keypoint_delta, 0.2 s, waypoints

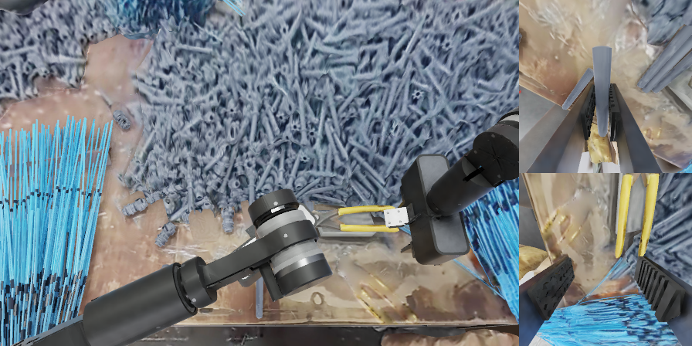R 245 622 178, 0 100 0, -1 0 100, 60. L 15 676 138, 1 100 0, 79 -1 61, 13. Camera 746, -1 91 42, 100 1 0

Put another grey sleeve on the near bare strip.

R498500502503500502503501493 L525526456492500479504500521
